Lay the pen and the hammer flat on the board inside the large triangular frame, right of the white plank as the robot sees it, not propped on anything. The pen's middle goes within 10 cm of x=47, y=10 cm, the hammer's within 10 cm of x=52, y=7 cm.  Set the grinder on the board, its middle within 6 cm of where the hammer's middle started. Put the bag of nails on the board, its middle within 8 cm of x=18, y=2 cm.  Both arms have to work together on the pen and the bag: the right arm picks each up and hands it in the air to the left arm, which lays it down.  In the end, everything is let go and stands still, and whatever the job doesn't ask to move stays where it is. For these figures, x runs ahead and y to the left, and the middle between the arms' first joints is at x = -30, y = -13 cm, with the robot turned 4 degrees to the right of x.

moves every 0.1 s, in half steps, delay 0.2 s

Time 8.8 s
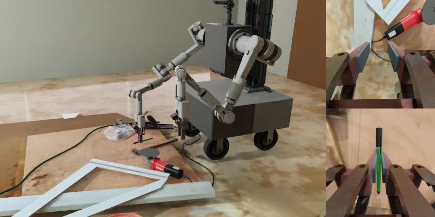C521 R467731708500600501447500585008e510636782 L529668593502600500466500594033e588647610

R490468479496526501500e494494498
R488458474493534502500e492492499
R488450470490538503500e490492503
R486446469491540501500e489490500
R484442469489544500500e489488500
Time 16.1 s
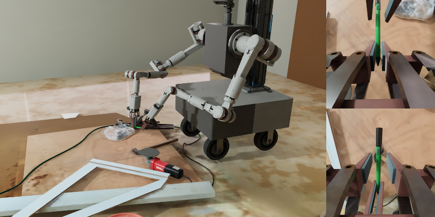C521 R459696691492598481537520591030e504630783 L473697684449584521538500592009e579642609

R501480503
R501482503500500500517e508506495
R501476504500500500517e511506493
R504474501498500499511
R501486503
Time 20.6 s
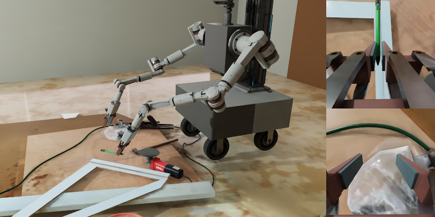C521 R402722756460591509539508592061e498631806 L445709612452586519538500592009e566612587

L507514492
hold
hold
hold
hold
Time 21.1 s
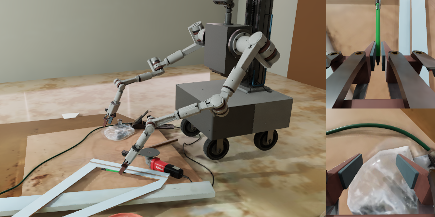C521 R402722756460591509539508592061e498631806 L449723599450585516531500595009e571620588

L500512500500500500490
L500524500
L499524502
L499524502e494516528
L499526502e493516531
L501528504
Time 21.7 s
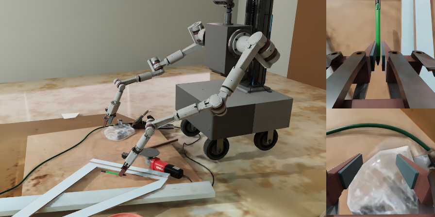C521 R402722756460591509539508592061e498631806 L449727599450585516531501595008e569621591

L501524503
L499522502
L499512502500500500514
L499502502500500500514
L500500500500500500512
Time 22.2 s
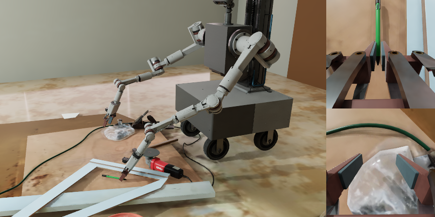C521 R402722756460591509539508592061e498631806 L449733599450585516531500595009e567623597

hold
hold
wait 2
L500488500500500500510
L500476500500500500510
L501476498498500499507
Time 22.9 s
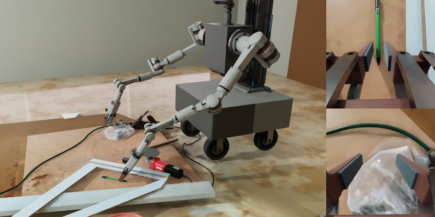C521 R402722756460591509539508592061e498631806 L449733600450585516531500595022e567623597

L501476498498500499530
L501472498500500500529
L501472496500500500519
L501472498
L500482500
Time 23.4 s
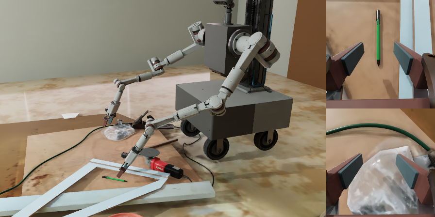C521 R402722756460591509539508592061e498631806 L448725600450585516530500595056e570623592

L501484498500500500520
L501476498500500500520e511506493
L501480498500502500514e512508496
L499492502
hold
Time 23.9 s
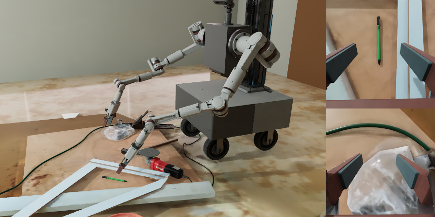C521 R402722756460591509539508592061e498631806 L448720600450585516531501595076e572623589

hold
hold
L501500509501498498500e499502502
L502502537506496496500e494502511
L504502572510492489500e484500522
L508500601513490481500e472498535
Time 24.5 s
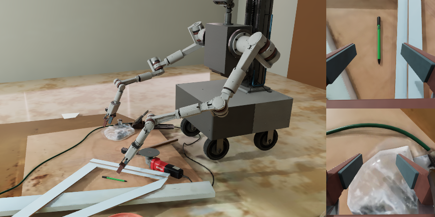C521 R402722756460591509539508592061e498631806 L449719600451586516530499595077e572623590

L511494623516488480500e467496543
L515490635515484478500e465496549
L520486637511484474500e461492554
L522480633509484476500e462490557
L524478621506484477500e466490553
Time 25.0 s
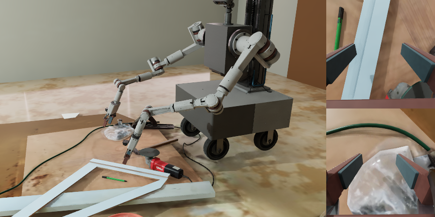C521 R402722756460591509539508592061e498631806 L453719629465591521514483597077e565622599

L523476606505486481500e470488549
L521476589502488484500e476490542
L517482564500490487500e481492534
L509488539500494494500e489494519
L503496514e496498505
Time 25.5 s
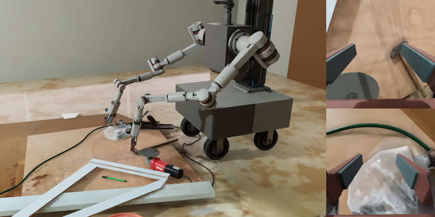C521 R402722756460591509539508592061e498631806 L459714657480596522496477597077e558620611

hold
hold
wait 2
L504502506501498498500e501502504
L517512523500492494500e497506520
L533522544498484487500e496512539
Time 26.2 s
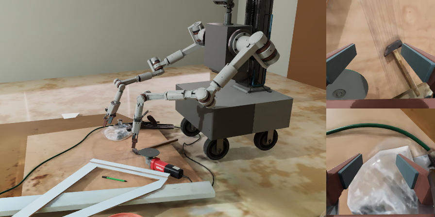C521 R402722756460591509539508592061e498631806 L460713660482596521494477597077e556620616

L549530565497478480500e496516558
L560532579496474477500e496516571
L566530588494472476500e498516576
L570524589491470478500e500514581
L569516587490470479500e503512580
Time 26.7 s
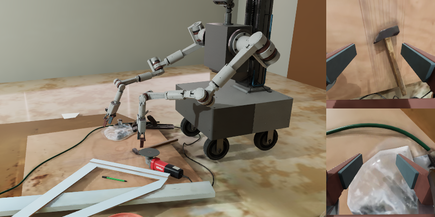C521 R402722756460591509539508592061e498631806 L472719674493599516471483594077e556623626

L564512576490472481500e505510574
L553506564490476486500e505504563
L541502551493482489500e504502546
L523500530496490494500e502502529
L509498512e502502511
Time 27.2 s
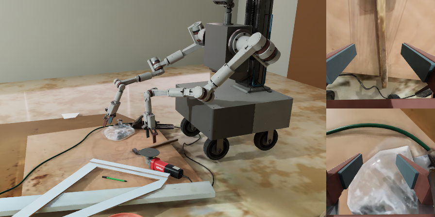C521 R402722756460591509539508592061e498631806 L488723692507600506446498584077e556625643

hold
hold
hold
hold
L501512503500500500488
L501524503500498500488
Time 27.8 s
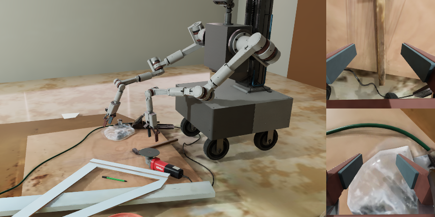C521 R402722756460591509539508592061e498631806 L490723695509599505443501582077e557626647

L503526503500496500490
L503520503e511510521
L503518503500498500486e511510521
L506518506501498498486
L504518501501498498491
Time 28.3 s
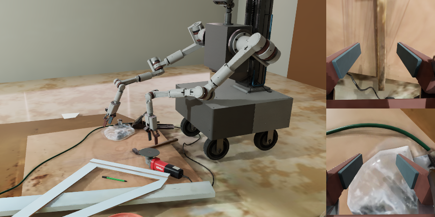C521 R402722756460591509539508592061e498631806 L490728695508600505442501581063e558627650

L501514503
L501512503
L501512503
L500510500500498500500
L501508498499498502493
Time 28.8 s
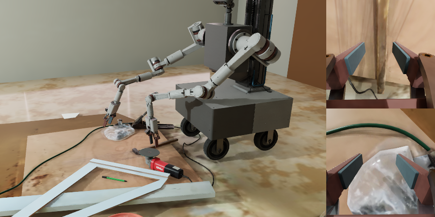C521 R402722756460591509539508592061e498631806 L491732696509599506440501580051e558626652

L500508500500500500493
L502510501500500500495
L497506497
L500506500
L500506500
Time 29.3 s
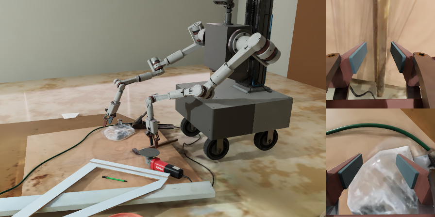C521 R402722756460591509539508592061e498631806 L491734696508599505440501580044e557625652

L500506500
L500504500
L500504500
L500502500500500500460
L500500500500500500460
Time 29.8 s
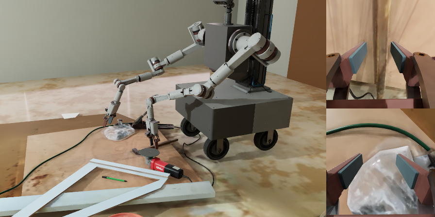C521 R402722756460591509539508592061e498631806 L491736696509599506439501580044e557624652

L500500500500500500468e494492500
L500500500500500500478e494490500
L499500497498502499478
L500500500500500500478
L500492500
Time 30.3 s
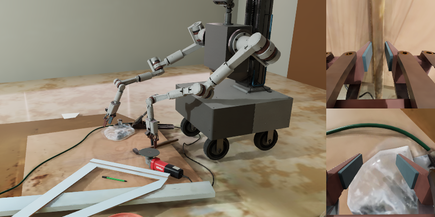C521 R402722756460591509539508592061e498631806 L491736697508599506440500580023e556623652

L501486498
L500488500e509510505
L499496502e509508512
L504502508
L500500506
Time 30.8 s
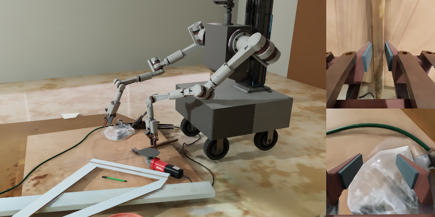C521 R402722756460591509539508592061e498631806 L491735694508600505439501580023e557625650

hold
L501498504
hold
hold
hold
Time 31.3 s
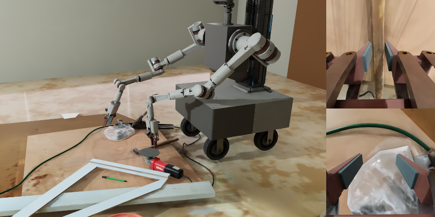C521 R402722756460591509539508592061e498631806 L491734696509599505440501580023e557625651

hold
hold
L489488494497502501490e497496497
L466452481495504509490e492492480
L442412466490508516490e488492457
L434388455487510519490e484486450
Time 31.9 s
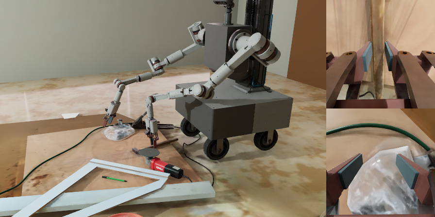C521 R402722756460591509539508592061e498631806 L489732695507600504440501580023e556624650

L436380453486510521490e485484448
L451394459489508519490e488486451
L472430473493504512490e493490466
L490472486496502505490e497496486
L499494497
